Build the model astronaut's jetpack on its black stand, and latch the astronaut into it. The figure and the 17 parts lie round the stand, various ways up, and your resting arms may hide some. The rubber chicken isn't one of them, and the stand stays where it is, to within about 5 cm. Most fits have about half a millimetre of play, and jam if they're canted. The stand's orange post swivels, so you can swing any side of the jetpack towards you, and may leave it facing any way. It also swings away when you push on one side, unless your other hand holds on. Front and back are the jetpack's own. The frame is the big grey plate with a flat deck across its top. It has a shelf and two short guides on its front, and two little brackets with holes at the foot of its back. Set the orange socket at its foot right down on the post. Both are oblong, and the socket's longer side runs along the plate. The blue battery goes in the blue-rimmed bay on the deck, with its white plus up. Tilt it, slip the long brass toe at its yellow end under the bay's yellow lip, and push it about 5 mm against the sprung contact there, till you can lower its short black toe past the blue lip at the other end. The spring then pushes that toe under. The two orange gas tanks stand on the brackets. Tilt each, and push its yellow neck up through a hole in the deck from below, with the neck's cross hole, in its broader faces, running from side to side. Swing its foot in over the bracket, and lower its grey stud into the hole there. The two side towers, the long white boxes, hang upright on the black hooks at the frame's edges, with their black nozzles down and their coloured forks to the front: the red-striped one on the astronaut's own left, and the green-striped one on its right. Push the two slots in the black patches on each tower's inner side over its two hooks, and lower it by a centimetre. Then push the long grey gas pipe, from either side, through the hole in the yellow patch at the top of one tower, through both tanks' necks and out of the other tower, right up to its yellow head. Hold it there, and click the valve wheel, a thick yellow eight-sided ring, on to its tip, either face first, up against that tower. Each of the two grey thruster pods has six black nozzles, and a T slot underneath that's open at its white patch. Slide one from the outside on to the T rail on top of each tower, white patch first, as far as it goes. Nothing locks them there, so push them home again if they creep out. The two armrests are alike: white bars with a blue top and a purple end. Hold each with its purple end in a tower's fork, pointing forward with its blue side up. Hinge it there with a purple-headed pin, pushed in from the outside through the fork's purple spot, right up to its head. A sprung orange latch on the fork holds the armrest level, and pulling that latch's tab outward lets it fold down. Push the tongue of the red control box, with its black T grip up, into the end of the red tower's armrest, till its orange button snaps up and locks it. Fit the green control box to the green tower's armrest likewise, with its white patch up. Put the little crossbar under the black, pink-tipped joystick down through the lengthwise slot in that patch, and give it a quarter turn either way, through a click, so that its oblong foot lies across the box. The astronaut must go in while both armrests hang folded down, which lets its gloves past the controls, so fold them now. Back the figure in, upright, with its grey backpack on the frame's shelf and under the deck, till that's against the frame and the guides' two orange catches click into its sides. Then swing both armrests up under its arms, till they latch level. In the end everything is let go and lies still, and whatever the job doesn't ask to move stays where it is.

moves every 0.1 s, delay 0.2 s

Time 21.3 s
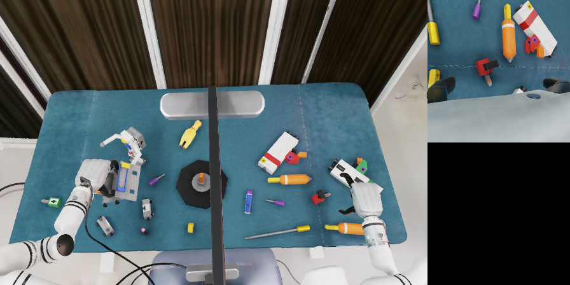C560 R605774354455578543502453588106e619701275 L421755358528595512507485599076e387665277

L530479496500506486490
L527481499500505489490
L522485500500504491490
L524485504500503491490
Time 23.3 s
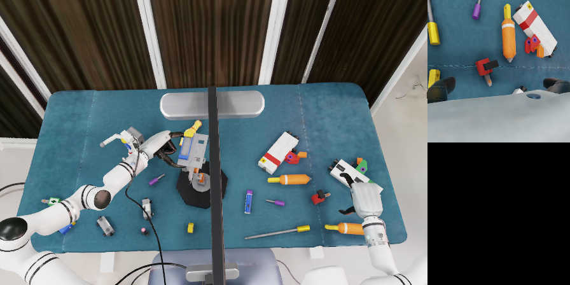C560 R605774354455578543502453588106e619701275 L478747378585551486519495598076e392691297

L508509505499501500490
L505508503
L503507503
L503505502499500500490
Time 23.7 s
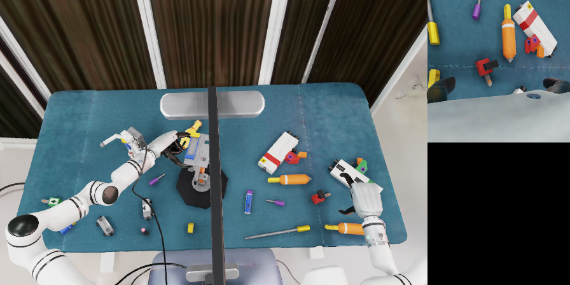C560 R605774354455578543502453588106e619701275 L482752380585550483521498598076e395696300

L502505502
L502505503
L503507502499501500490
L502503502
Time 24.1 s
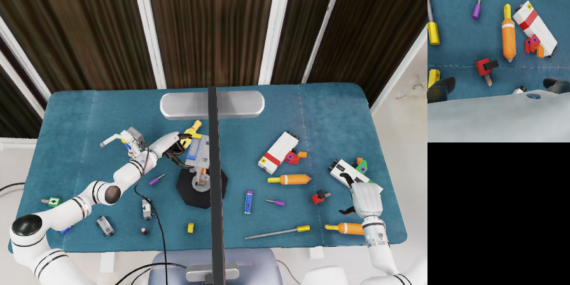C560 R605774354455578543502453588106e619701275 L483754380585550482521499598076e396699301

L499501502e501499501
L499499502
L498500503503500503490
L499498503
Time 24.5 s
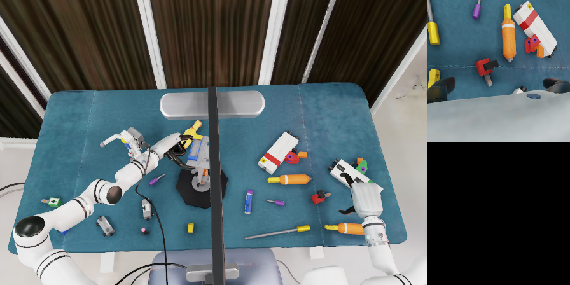C560 R605774354455578543502453588106e619701275 L484756380585548480522501598076e397701301

L500497502e499504498
Le498507497
L501498500498499497490
hold
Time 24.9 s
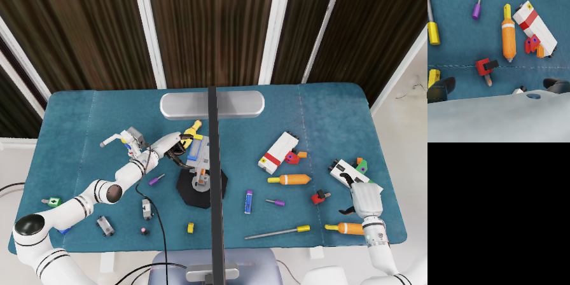C560 R605774354455578543502453588106e619701275 L483756381584552482522498597076e397700302

Le500498501
Le501497501
hold
hold
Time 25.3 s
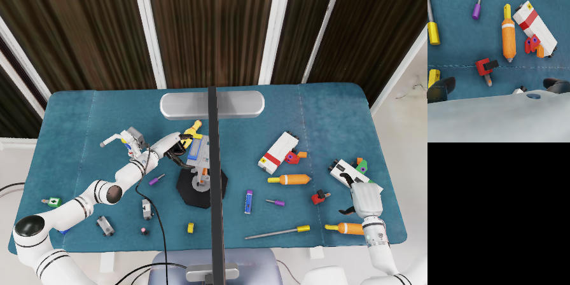C560 R605774354455578543502453588106e619701275 L483756381585549481521500598076e397701301

hold
L498500500
L496500501501500500490
L497501501
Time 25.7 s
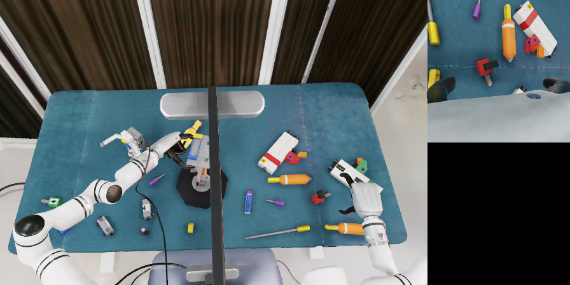C560 R605774354455578543502453588106e619701275 L483755381585550481522499598076e397701301

L499504500
L500506500
L500506500
L500504500
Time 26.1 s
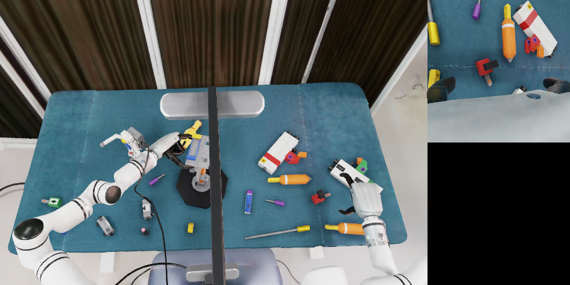C560 R605774354455578543502453588106e619701275 L482756381585550482522499598076e396703300

L500501499
L500503500
L500507500
L500510501
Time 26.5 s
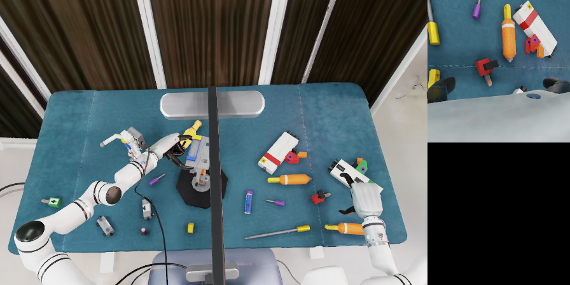C560 R605774354455578543502453588106e619701275 L482757381585550482522499598076e396706299

L500510501
L499509500
L499508500
L500509499
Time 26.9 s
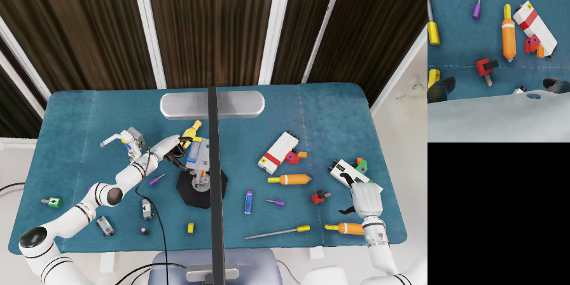C560 R605774354455578543502453588106e619701275 L482761381585550482522498598076e397712297

L500510499
L501510500
L501509501
L501509501
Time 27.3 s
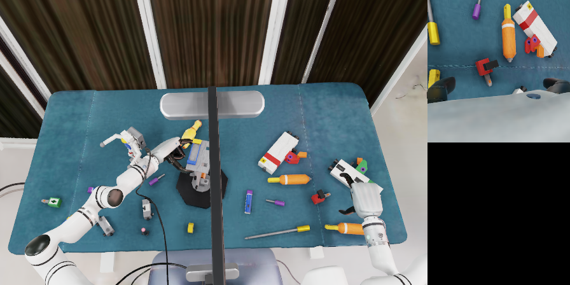C560 R605774354455578543502453588106e619701275 L482764381585550482522498597076e399719294

L500507501
L499504501
L499502500
L499503500
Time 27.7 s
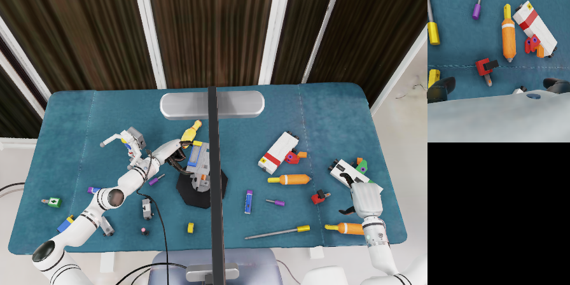C560 R605774354455578543502453588106e619701275 L482767381584550481522498597076e401724293

L500503499
L500502499
L500501500
L501501500
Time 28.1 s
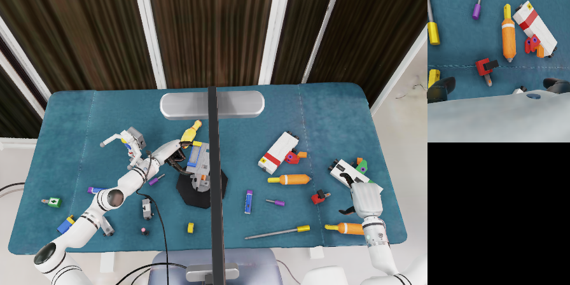C560 R605774354455578543502453588106e619701275 L482768381585549482522498598076e402726292

L500501501
hold
L499500501
L499499500
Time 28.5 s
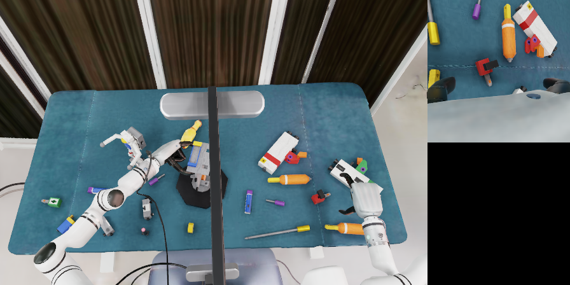C560 R605774354455578543502453588106e619701275 L482768381585549482522498598076e402725292

hold
hold
hold
hold
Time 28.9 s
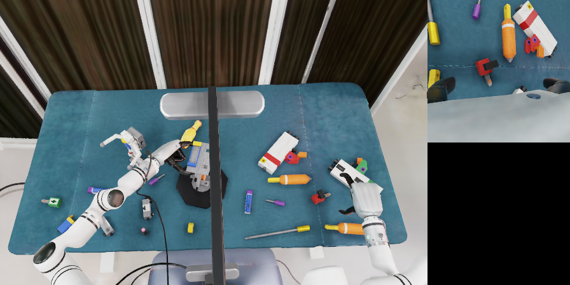C560 R605774354455578543502453588106e619701275 L482768381585549482522498598076e401725292

L500499500500500500533
L500499500500500500533
L500499500500500500524
L501501500500500500506
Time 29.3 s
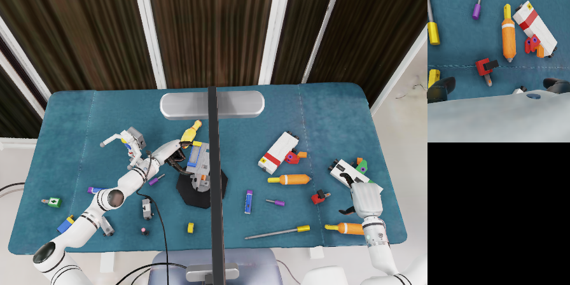C560 R605774354455578543502453588106e619701275 L482768381585550482522498598084e401725292

hold
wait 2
L491495502
L482490505
L476486507
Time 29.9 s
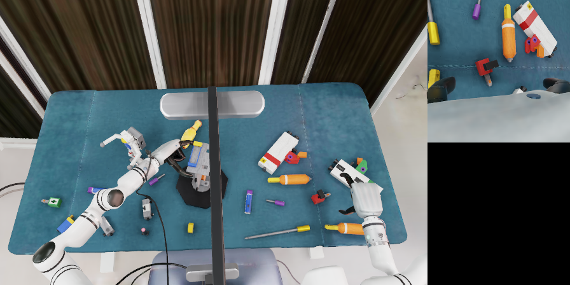C560 R605774354455578543502453588106e619701275 L482767381585550482522498597095e401725292

L475487507
L469489504500496500500
L463490502500494501500
L461493501501494504500
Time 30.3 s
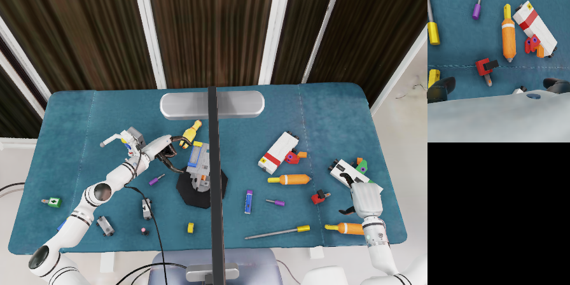C560 R605774354455578543502453588106e619701275 L474762383585550482521498598095e399724290

L462496497501492503500
L462501493501491502500
L461504491501491501500
L462504490501491500492
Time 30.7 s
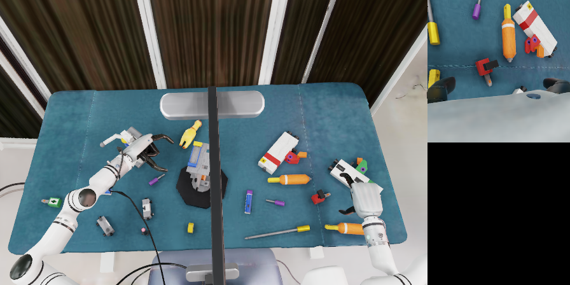C560 R605774354455578543502453588106e619701275 L459760382585551491512498599095e392720283

L463505488501490500492
L463506488500489500500
L464509485500490501488
L464509484500490501489
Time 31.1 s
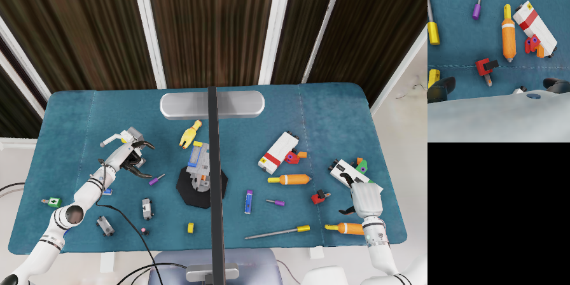C560 R605774354455578543502453588106e619701275 L445761377586551503498497600094e388719272

L466509484499490500500
L466510483499490501491
L467511482499490501490
L467511481499490501500
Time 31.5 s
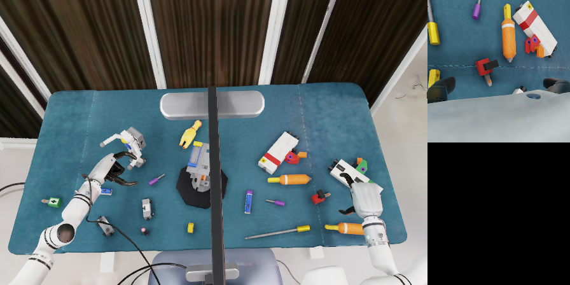C560 R605774354455578543502453588106e619701275 L432765371585551515484497599079e385716261

L468511481499490502492
L468512481498489502491e497488481
L468512481498489501500
L468511481498489501492
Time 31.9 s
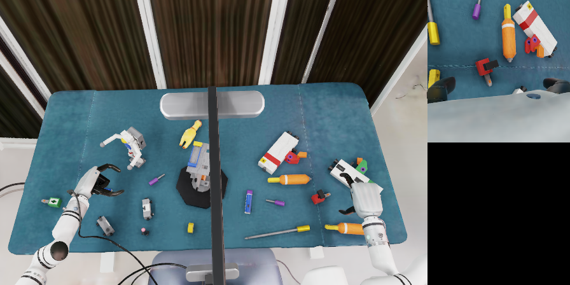C560 R605774354455578543502453588106e619701275 L420769363581553526471498596064e384712252

L469512481498490502491e500493482
L470512481498490502500
L469513481499490503500
L469513481498490502500
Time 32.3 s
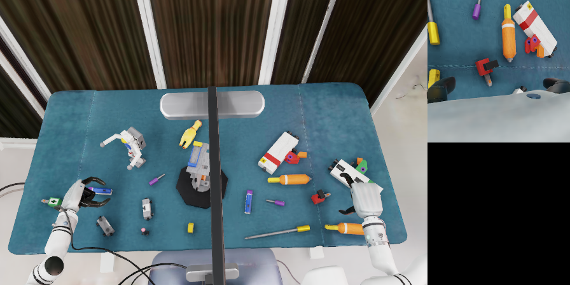C560 R605774354455578543502453588106e619701275 L408774356575556536457500590052e384710245

L469513481498490502500
L468513481498490503500
L468514481498490503500
L470515482498490502500
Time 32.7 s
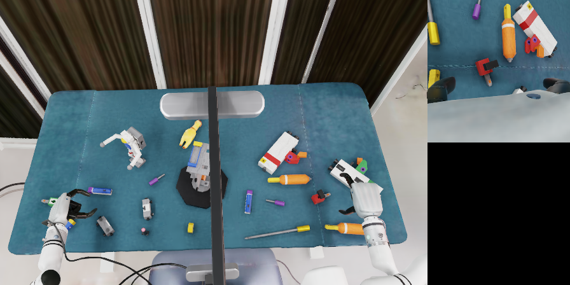C560 R605774354455578543502453588106e619701275 L396779348568559544446500584052e386710239

L469515482498490503500
L469515482498490503500
L469515483498490503500
L469517484499490502500e503504497
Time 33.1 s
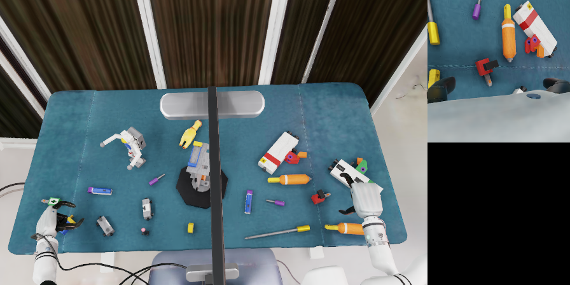C560 R605774354455578543502453588106e619701275 L384784341559563551435499576052e388711234

L469517484499491502500
L469518484498492504500
L472517488498494503500
L476518490497495502500
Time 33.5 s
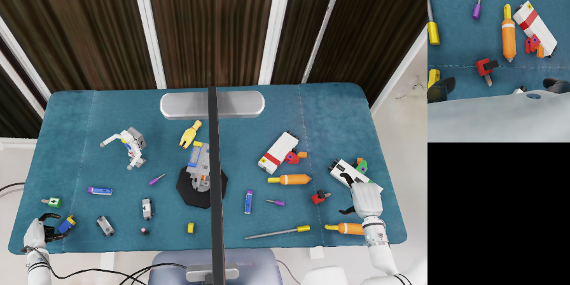C560 R605774354455578543502453588106e619701275 L372791334549566557426498567052e389713233

L481516493497497502500
L486512496
L489510496498499501500
L493507497
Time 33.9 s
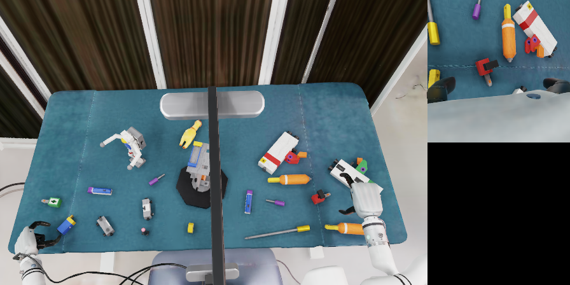C560 R605774354455578543502453588106e619701275 L363797330544569558422498562052e390716234

L497506501
L499507502
L500508502
L500508502
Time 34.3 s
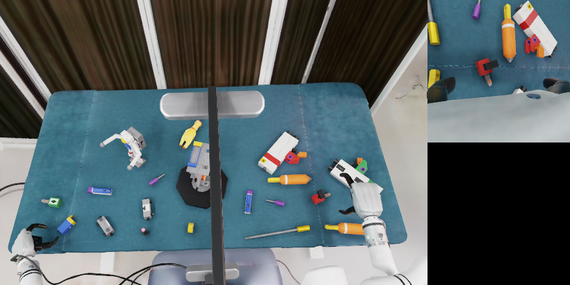C560 R605774354455578543502453588106e619701275 L360800330543570557421498561052e390717235

L499508502
L500508502499500499500
L500506501
L500503501
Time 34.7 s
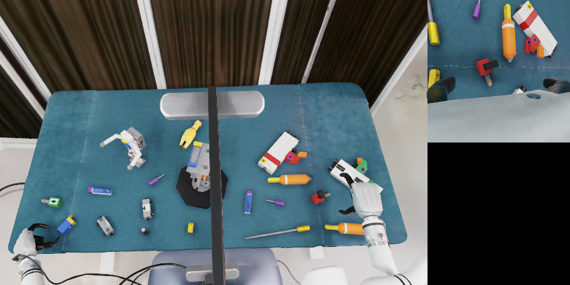C560 R605774354455578543502453588106e619701275 L360803330543570557421499562052e391719237

hold
hold
hold
L505508503
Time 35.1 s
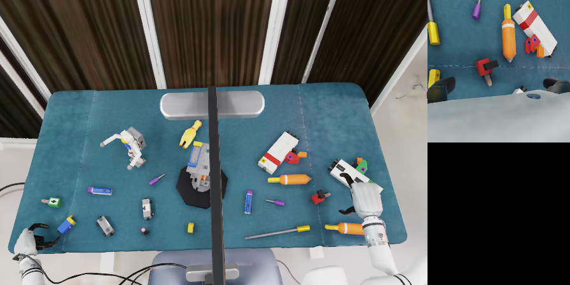C560 R605774354455578543502453588106e619701275 L360803331543570556421500561052e391720238

L508512506499501500500
L509511507
L506508506
L504508505
L504507505
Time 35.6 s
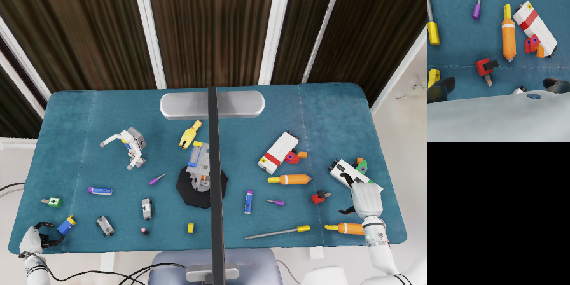C560 R605774354455578543502453588106e619701275 L362807333544571555422500562052e391723240

L502504503
L502503503
L502504503
L504505505
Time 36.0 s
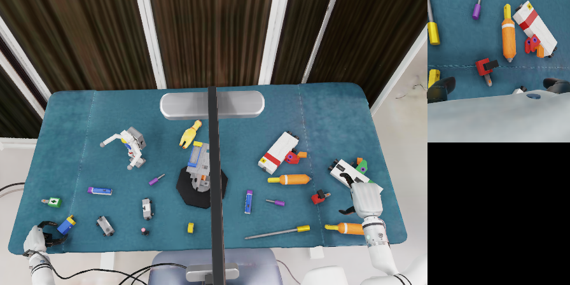C560 R605774354455578543502453588106e619701275 L363810335544571555422500562052e392725242

L503505504
L502503503
L501501501500500500460
L500500500500500500460
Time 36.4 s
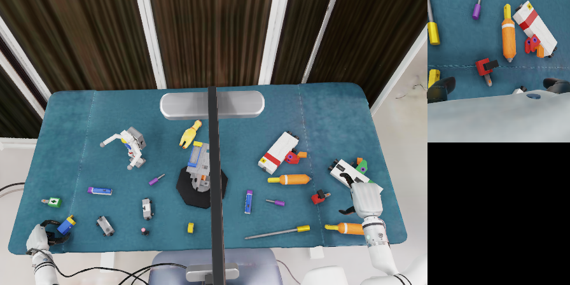C560 R605774354455578543502453588106e619701275 L365811336544571555422500562052e393727244

L500500500500500500479
L500500500500500500479
L499500500500500500479
hold
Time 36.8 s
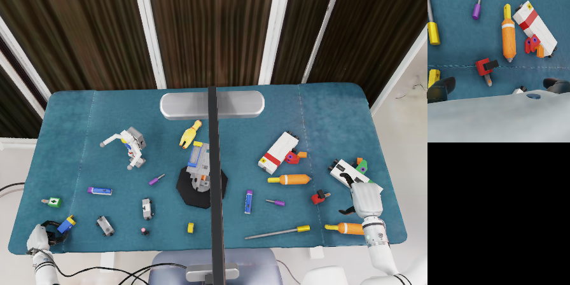C560 R605774354455578543502453588106e619701275 L365812336544571555422500562027e393727244

hold
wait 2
L500489500
L500478500
L504468502501496495490
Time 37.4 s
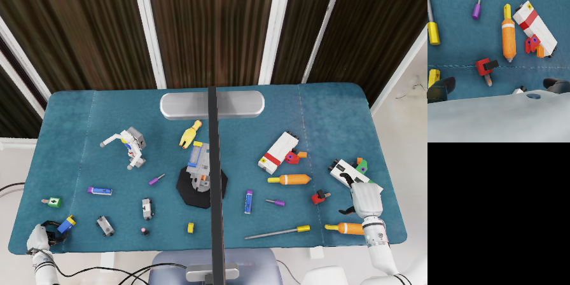C560 R605774354455578543502453588106e619701275 L365811336544571555422500563027e393726243

L510465504501492491490
L516463507502491489490
L509476504501495493490
L513481504500495493490
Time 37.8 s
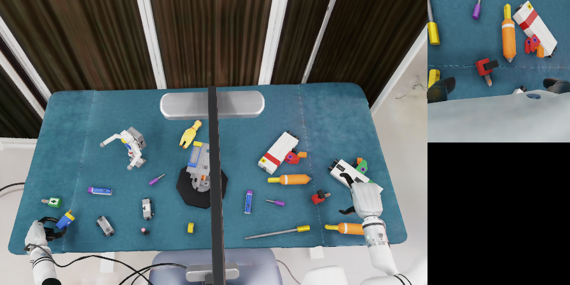C560 R605774354455578543502453588106e619701275 L368800338546568557419506558027e389719240

L521479506500494490490
L529474510501494488490
L528476508500494489490
L530478508499494488490
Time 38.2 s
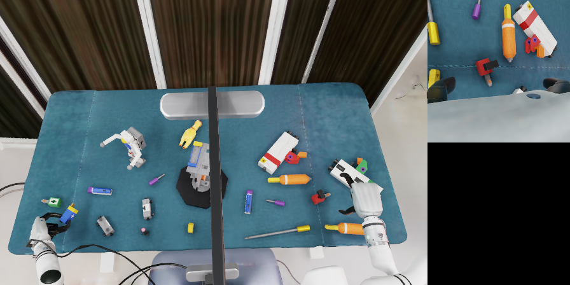C560 R605774354455578543502453588106e619701275 L375791340549561562415516551027e385711242

L529479507499495488490
R487493500499495501500 L528479507499495489490
R474485500499490501500 L528480507499495489490
R468481501499488501500 L530480507499495488490
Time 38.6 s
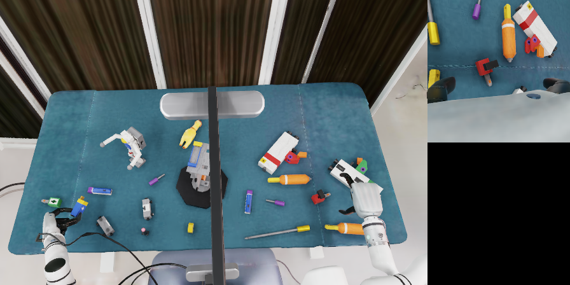C560 R604774354454578542502453588106e619700275 L387783343553553566415531543027e382705247

R480488500499492501500 L518487504500497493490
R481488500499492501490 L515489503499500493490
R475485500498490501490 L516489503498500489490e496478509
R468480502498487501500 L521485505498501488490
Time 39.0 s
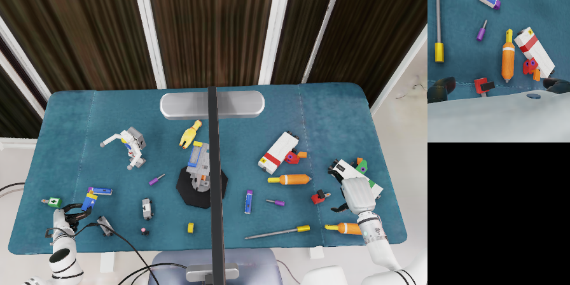C560 R594768354448578535491454588104e619693278 L396778345557547568418543538027e381701252

R480488501499492500500 L513490503499501493490
R481488500500492499491 L514490503498500493490
R475484500499489500490 L518489503495499490490
R469479502499487501500 L523485505495500489490
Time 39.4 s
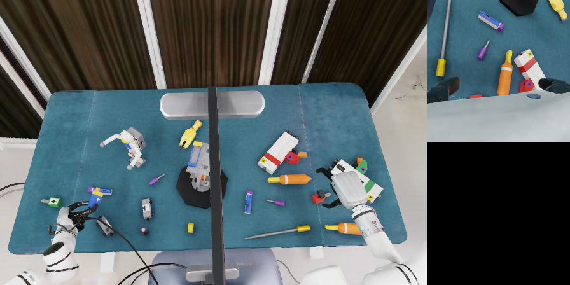C560 R585762354443578526479456587094e619686281 L402774346563540567425555537027e379693255

R481488501499492500500 L513489504497501494490
R481488500499492499493 L515490503496499494490
R475484500499489500493 L521488502493497492490
R469479502500487500500 L527483504493497490490
